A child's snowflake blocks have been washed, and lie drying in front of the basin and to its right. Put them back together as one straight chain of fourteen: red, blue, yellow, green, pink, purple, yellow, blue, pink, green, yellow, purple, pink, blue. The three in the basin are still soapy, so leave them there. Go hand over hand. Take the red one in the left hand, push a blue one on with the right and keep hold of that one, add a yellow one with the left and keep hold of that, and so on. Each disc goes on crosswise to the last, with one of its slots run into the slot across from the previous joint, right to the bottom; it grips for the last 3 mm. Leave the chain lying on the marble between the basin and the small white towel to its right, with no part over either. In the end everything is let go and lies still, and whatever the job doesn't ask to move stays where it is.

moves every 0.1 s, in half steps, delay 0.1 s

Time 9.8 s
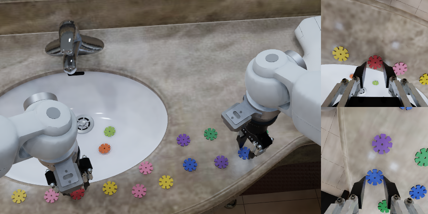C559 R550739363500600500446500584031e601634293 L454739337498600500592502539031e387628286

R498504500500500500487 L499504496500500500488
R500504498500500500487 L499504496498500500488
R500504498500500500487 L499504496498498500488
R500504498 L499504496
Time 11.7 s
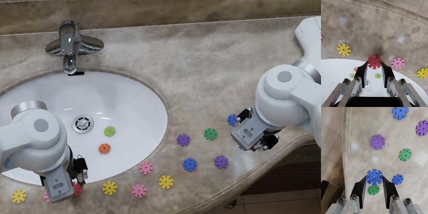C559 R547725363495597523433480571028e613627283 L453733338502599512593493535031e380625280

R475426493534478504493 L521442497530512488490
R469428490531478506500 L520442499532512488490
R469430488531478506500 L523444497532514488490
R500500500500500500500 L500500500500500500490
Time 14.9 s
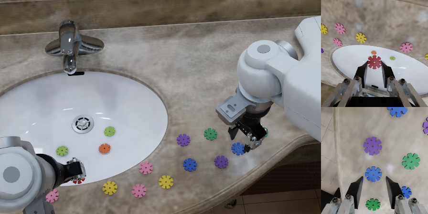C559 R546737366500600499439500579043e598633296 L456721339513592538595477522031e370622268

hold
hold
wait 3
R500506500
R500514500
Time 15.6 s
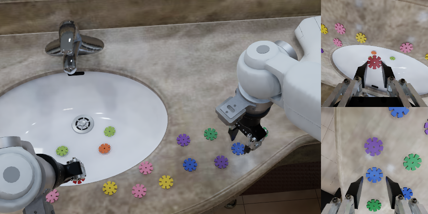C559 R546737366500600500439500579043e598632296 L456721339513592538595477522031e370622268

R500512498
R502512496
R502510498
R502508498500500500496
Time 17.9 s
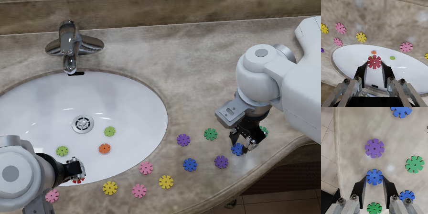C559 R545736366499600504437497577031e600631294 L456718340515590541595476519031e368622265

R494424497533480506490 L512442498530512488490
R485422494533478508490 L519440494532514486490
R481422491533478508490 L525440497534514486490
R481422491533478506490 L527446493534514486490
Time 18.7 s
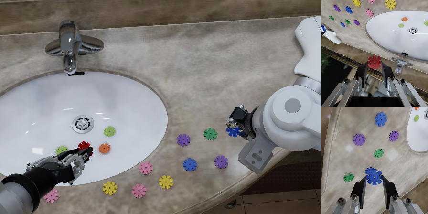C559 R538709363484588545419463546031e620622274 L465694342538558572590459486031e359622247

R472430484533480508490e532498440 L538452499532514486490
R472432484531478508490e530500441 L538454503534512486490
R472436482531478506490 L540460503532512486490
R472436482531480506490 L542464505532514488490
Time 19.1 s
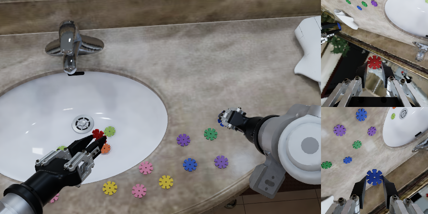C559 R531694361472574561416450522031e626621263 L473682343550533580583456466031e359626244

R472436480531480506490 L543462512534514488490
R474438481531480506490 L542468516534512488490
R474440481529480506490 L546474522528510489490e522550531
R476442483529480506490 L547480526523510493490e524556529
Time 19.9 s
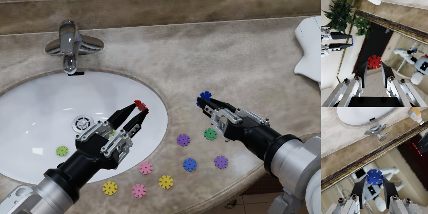C559 R518666354444536575422445469031e631617247 L493669351563500578572462441031e367639257

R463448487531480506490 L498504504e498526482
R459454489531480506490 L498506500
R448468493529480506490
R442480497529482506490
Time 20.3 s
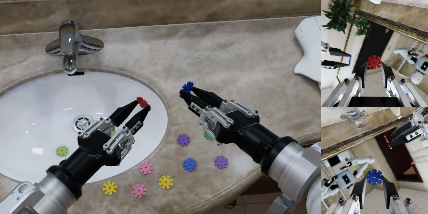C559 R509655350432515571431452445031e631618247 L493669352563500578572462442031e367642256

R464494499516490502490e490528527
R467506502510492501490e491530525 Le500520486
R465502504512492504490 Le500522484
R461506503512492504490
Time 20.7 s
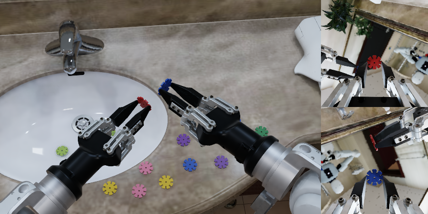C559 R499653349425503566439460432031e629623255 L493669352563500578572462442031e367643255

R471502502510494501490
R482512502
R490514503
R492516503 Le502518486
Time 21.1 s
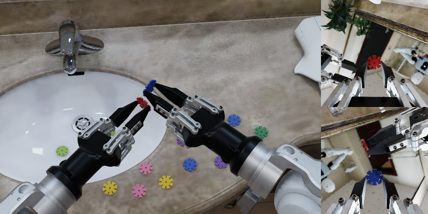C559 R494655349423500564441462428031e627627260 L493669352563500578572462442031e367644254

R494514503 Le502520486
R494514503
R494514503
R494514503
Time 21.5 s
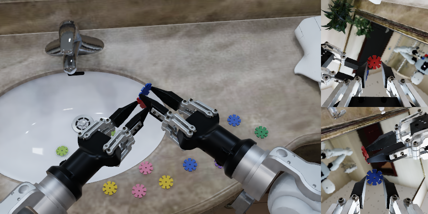C559 R493657349423500564441462428031e626628261 L493669352563500578572462442031e367646253

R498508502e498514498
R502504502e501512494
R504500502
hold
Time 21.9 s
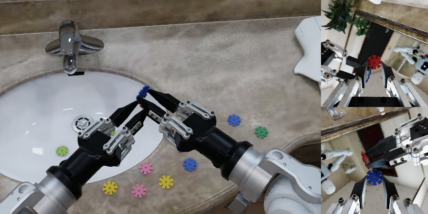C559 R492658349423500564441462429031e625630262 L493669352563500578572463442031e367646253

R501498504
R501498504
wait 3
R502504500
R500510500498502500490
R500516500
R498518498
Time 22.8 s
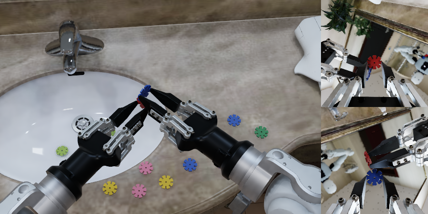C559 R492659350424501565440462429031e625631262 L493669352563500578572463442031e367647253

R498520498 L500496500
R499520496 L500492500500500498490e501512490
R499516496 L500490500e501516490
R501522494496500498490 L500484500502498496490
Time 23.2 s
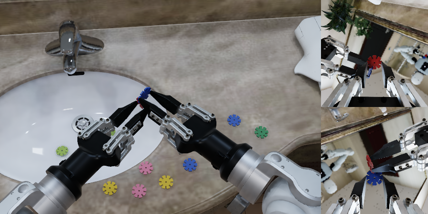C559 R492661350424500565440462429031e625632262 L493669352563500578572462442031e367647252

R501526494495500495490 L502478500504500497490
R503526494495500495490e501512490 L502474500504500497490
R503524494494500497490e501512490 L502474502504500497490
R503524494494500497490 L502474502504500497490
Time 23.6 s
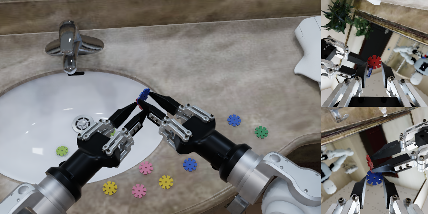C559 R492661350424500565440463429031e625633262 L493670352563501578572462442031e367648251

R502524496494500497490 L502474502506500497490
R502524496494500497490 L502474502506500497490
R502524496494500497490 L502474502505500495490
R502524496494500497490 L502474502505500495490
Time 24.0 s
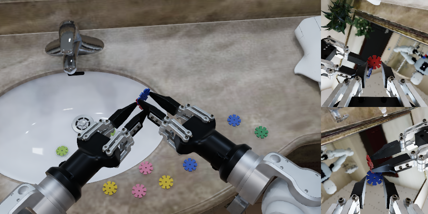C559 R492661350424500564440463429031e625633261 L493669352563500578572462442031e367648251

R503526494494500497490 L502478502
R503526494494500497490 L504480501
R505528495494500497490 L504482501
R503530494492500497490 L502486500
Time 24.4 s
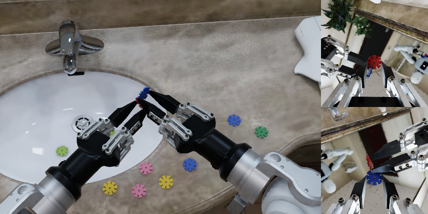C559 R492660350424499564440463429031e625633261 L493668352563499578572462442031e367648251

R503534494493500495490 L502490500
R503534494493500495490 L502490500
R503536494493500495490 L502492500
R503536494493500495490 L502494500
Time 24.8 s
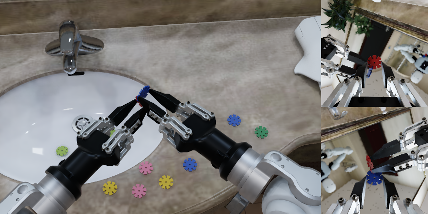C559 R492660350424499564440463429031e625633261 L493668352562498578572462442031e367648251

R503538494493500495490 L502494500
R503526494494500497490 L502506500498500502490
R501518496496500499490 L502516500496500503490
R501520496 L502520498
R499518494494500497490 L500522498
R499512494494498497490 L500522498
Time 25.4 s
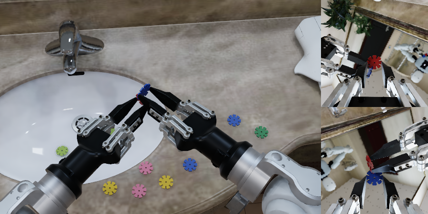C559 R492659351424498565440463429031e625633261 L493667352562498578572462442031e367649251

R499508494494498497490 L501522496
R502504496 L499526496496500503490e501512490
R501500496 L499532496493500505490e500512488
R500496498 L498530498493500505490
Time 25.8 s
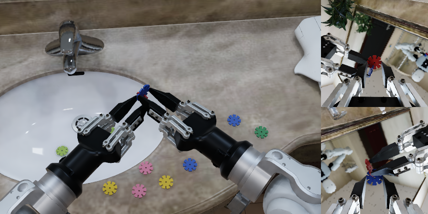C559 R492659350423500564440462429031e625632261 L493666352563497578572463441031e368649251

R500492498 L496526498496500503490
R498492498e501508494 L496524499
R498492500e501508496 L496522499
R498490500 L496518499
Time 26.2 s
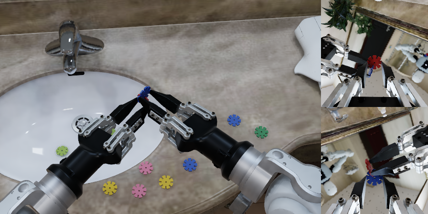C559 R492660350423502564440462430031e625632260 L494667352563498578571462441031e368650251

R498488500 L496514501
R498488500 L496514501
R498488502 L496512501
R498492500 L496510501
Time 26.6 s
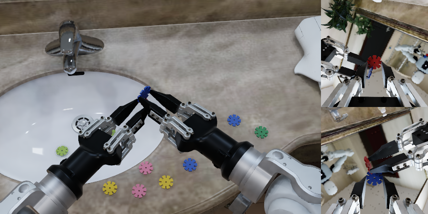C559 R492657350424500565440462429031e625633260 L493670352563500578572462442031e368650250

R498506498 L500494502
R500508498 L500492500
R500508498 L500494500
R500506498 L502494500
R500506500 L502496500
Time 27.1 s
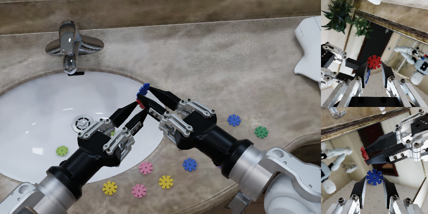C559 R492657350423500564440462429031e625633260 L493669352563500578572462442031e368650250

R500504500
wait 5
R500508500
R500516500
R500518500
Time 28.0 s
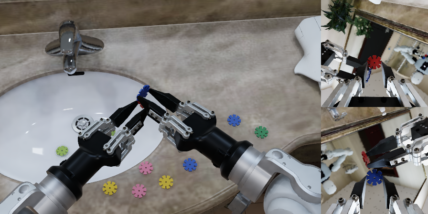C559 R492659350423501564440462429031e625633260 L493669352563500578572462442031e368650250

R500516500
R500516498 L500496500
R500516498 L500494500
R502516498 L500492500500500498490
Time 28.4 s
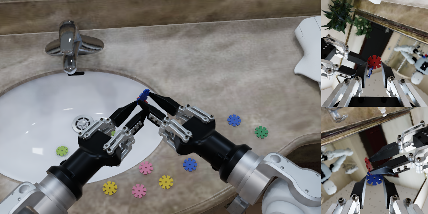C559 R492662350423500564440462429031e625634261 L493669352563500578572462442031e368650250

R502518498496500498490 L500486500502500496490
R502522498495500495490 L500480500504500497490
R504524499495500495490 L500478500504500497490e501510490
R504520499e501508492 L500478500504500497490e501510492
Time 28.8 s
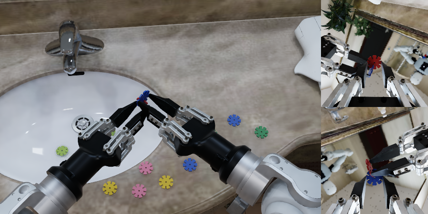C559 R492663349423501564441462429031e625635260 L493669352563500578572462442031e368650250

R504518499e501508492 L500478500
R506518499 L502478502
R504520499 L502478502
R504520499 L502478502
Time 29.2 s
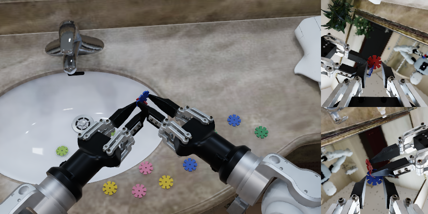C559 R492662349423501564441462429031e625635260 L493669352562500578572462442031e368651249

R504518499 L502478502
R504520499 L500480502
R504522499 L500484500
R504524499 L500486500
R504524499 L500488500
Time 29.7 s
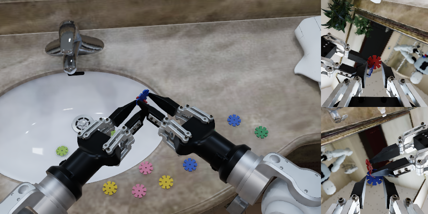C559 R492662350423500564441463429031e625635260 L493668352562499578572462442031e368651249

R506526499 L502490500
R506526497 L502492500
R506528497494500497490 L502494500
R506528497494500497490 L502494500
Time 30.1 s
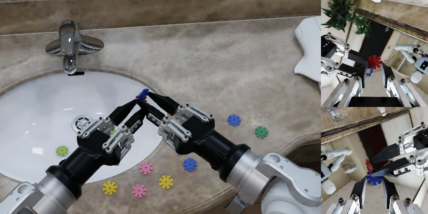C559 R492661350423499564441463428031e625636260 L493667352562498578572462442031e368651249

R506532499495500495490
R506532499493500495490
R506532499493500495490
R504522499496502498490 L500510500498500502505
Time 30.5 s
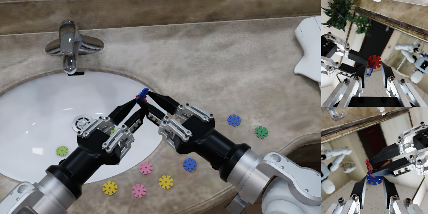C559 R492661350423499564441463428031e625636260 L493667352562498578572462442031e368651249

R502512500498502500490 L500522498496500503500
R502514498 L500520498496500503514
R502518498 L501522496496500503514
R502516498 L488528480496502503510
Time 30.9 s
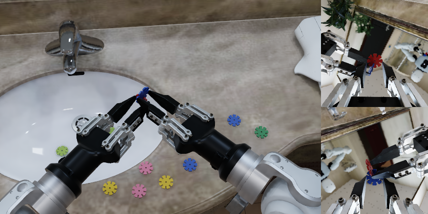C559 R492660350423498564441463428031e625636260 L492666353562498579572462442040e367650248

R502518498 L481532463496502503505
R502518498 L469544456481496510500
R504516499 L463560455464492514500
R508508503 L462576467458490517500
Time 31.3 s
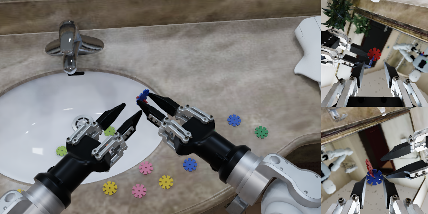C559 R492663349423500564441462429031e625636260 L487667347560505580574460447044e364647244

R511498507 L462594481455488518500
R517500510 L471600490457488521500e499502494
R521498513 L477604493457488521500e507514507
R524498515 L493606491455488518500
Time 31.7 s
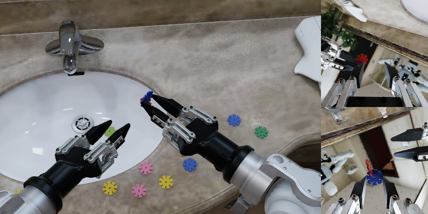C559 R494664351423501564441461429031e625635259 L482678346551531580582456465044e363645244

R526498517e506502485 L505606491455490518500
R528498520e506502485 L517598490455490518500
R532502520 L517598492455488520500
R534502520 L526590489457490521500
